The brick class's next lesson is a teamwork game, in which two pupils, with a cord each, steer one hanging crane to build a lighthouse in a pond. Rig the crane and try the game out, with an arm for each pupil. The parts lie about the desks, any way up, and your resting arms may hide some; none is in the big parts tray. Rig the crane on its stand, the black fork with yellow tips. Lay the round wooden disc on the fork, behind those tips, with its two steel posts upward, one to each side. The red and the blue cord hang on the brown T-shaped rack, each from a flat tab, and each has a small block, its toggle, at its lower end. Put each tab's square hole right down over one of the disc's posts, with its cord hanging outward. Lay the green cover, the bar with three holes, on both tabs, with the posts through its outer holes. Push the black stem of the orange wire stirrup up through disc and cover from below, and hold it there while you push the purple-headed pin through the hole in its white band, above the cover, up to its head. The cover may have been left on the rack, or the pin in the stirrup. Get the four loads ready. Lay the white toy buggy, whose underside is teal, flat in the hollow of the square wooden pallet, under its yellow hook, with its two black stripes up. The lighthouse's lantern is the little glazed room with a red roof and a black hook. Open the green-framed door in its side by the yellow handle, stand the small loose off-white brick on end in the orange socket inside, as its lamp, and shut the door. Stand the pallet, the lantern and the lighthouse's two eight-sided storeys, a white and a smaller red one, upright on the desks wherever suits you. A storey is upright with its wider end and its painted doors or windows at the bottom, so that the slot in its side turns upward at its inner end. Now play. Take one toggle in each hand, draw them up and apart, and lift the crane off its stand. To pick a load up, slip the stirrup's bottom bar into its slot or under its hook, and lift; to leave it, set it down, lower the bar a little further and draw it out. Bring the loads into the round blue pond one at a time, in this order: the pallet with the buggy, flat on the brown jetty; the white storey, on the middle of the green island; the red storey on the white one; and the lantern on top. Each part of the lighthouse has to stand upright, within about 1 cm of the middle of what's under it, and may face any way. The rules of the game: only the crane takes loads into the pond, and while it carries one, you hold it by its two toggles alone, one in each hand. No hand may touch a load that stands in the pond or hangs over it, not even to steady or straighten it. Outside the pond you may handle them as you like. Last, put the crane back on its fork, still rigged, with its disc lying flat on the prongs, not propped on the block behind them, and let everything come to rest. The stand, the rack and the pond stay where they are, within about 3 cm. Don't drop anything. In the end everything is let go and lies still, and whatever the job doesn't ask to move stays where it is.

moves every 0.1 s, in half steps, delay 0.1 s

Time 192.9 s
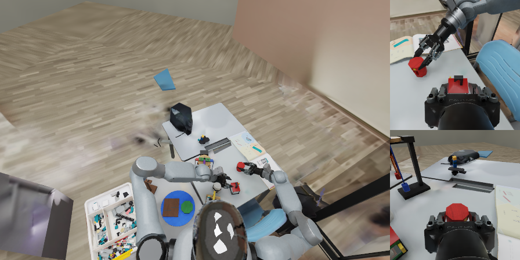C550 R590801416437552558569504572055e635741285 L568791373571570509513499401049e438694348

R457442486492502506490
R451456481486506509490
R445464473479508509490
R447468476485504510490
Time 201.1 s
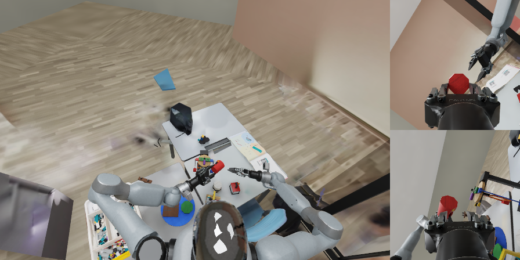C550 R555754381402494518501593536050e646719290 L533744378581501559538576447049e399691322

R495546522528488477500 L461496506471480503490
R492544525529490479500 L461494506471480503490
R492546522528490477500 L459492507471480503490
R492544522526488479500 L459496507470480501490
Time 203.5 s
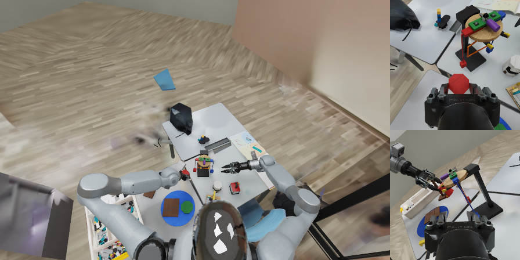C550 R549780393407536500519549585050e634717312 L485786387520588544585508447049e398678319

L466552512480486504490
L469548512483488504490
L471546508484488503490e528488529
L472540507485488504490e530484527
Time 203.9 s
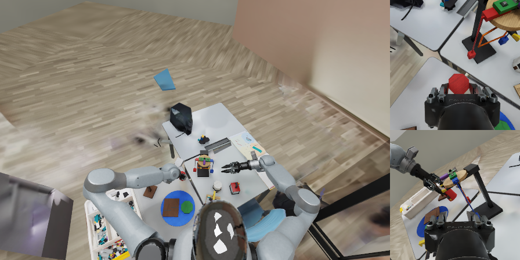C550 R549780393407536501519549585050e634717312 L480795388515593534588503453049e402678323

L478530510490490503490
L485520510494494502490
L487520503493496501490e520486515
L488516502493496501490e524480517
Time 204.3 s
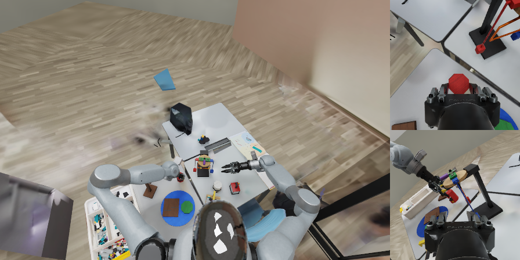C550 R549780393407536501519549585050e634717312 L478800388513595528590501457049e406676327

L485512507495496504490
L489512506496496501490
L493512503496496501490
L491514502496496501490e521484514
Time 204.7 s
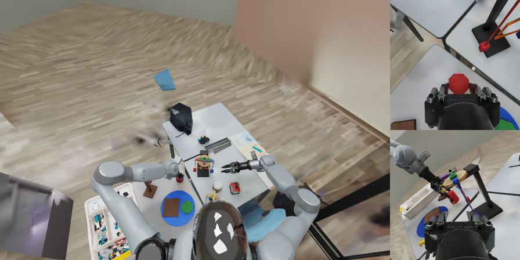C550 R549780393407536501519549585050e634717312 L476803389511596526592500460049e409674330

Re501488504 L491512502496496501490e525478515
Re501488504 L488508504
L492502506
L498500504
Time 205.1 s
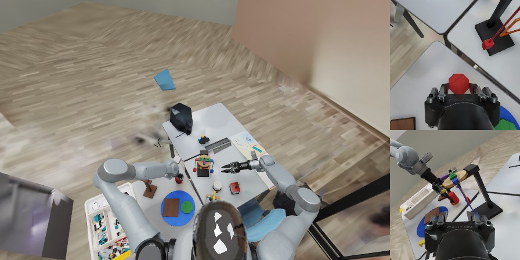C550 R549780393407536501519549585050e634715313 L475804389510597524592500461049e412673331

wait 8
L499508498
L499516498497500500490
L499520496
L497518497e517494512
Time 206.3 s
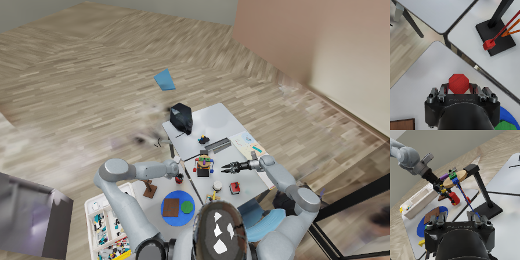C550 R549780393407536501519549585050e634715313 L475806390510597523592499462049e413673332

L499516496e519490510
L496512498
L497510500
L500510500
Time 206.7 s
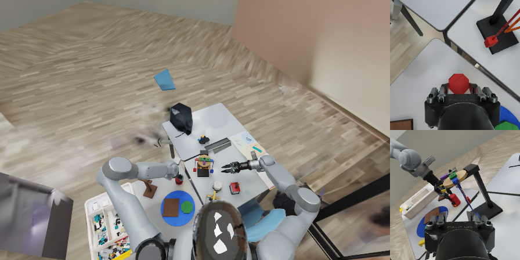C550 R549780393407536501519549585050e634715313 L474809389510597523592499462049e415672334

L500510497
L499506498e512492506
L499504498e511490504
L497504497
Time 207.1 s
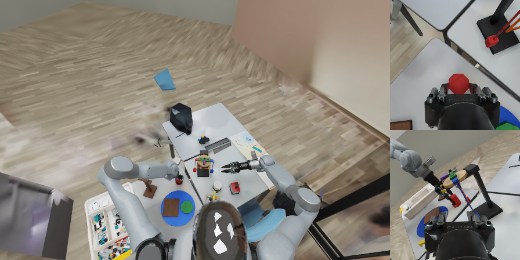C550 R549780393407536501519549585050e634715313 L475810389510597523592499461049e416672335

L497502497
L497502497
L499502498
L497504497
L497504497
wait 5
L499502498500500500526
L499502498500500500526
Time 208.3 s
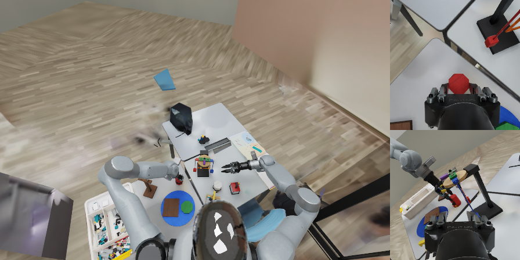C550 R549780393407536501519549585050e634715313 L474810389510597523592499462058e417672335

L499502496498500501523
L500502497497500500508
hold
hold
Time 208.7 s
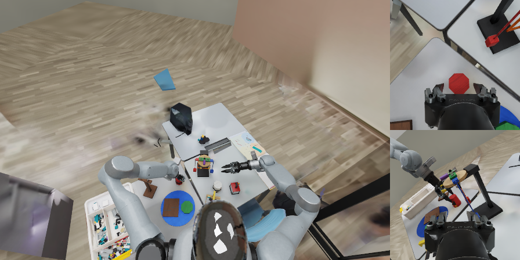C550 R549780393407536501519549585050e634715313 L474810390511597523592499462073e417672335

hold
hold
L499476493
L496450488
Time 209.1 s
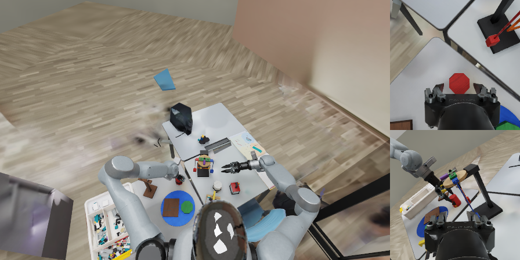C550 R549780393407536501519549585050e634715313 L474807388511597522592499462073e415670333

L502440496506510495500
L509448498508522491500
L513472503507528487476e486476480
L519488513509530485476e498484491
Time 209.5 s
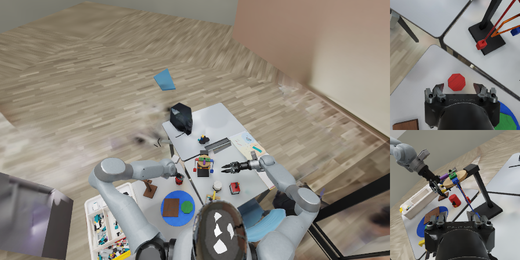C550 R549780393407536501519549585050e634715313 L477799389523594524584494446061e411666329

L512498518508530488483
L516498523510530487495
L513502526510528487500
L512504521509528485500
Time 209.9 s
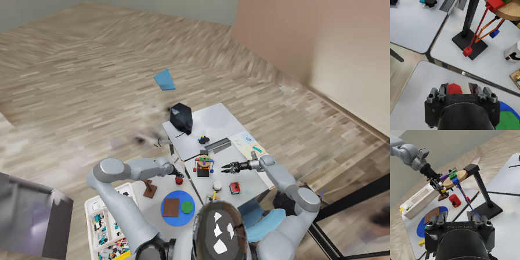C550 R549780393407536501519549585050e634715313 L481798392536590524571490430051e411666328

L515502524510530487500
L512502524510530487500
R497510503507498497500 L515502524510530487500
R495518507512496493500 L513502526510528487500
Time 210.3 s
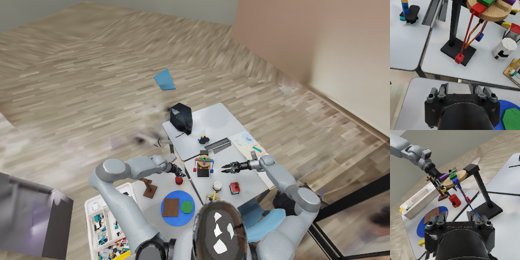C550 R549781394407537501520547586050e634715313 L485799396551584519551489415050e412670330

R492526509517492486500e488490517 L516502526510530487500
R487530516522488482500e485488523 L516500526510530487500
R488532517523488481500 L515500529510530487500
R488534517525488483500 L515500529511530486500
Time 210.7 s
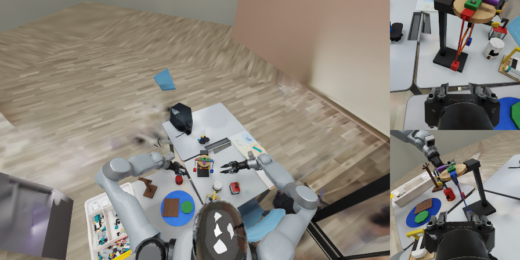C550 R548788397413549502518528594050e631714316 L490799400565576510525490404050e415678335

R490534516525488483500 L515500529511530486500
R487530516520490484500 L513500526510526487500
R489516509512494490500 L506498523508516494500
R489514506512494493500 L505500519506512495500
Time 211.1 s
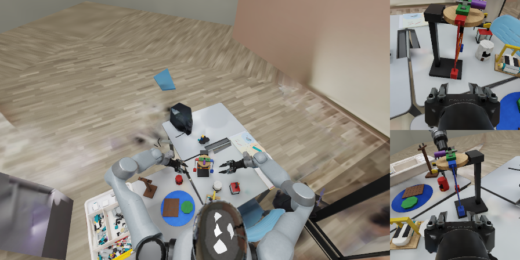C550 R547794400418557504515514598050e630713319 L492799403572570502508495400050e420685339

R492518506512492490500 L510498515507516492500
R491516505511494491500 L507502512505514493500
R491510505511496494500 L505498516505510496500
R496508501506496495500 L506498511503508497500
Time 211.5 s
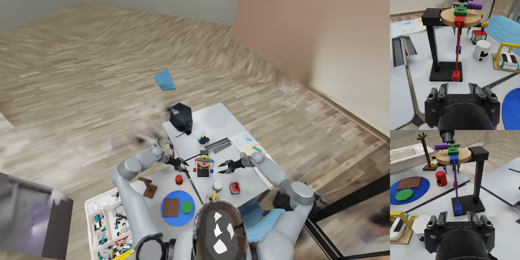C550 R546797401421561506512506599050e629713320 L494799405574567497499497400050e423689341

R497506503505496496500 L508498509503508495500
R495508507506496495500 L506500508503508495500
R494512505508496494500 L506500511505510496500
R495508504506496495500 L506496511505508496500
